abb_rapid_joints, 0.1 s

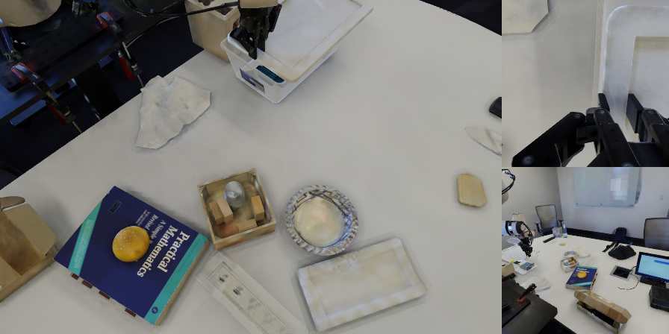R joints 25 31 5 -130 -6 162 34, 455 278 153, 0 3 -100, 0 100 3, 24. Camera 825 -151 684, -30 33 -89, 74 67 0
MoveAbsJ [24.8,30.8,4.9,-129.7,-6.4,161.7,33.7], vmax, fine, tool0;
g_MoveTo 24.4;

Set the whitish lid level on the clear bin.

MoveAbsJ [26.6,29.3,4.1,-134.4,-7.0,165.0,36.1], vmax, fine, tool0;
g_MoveTo 0.4;
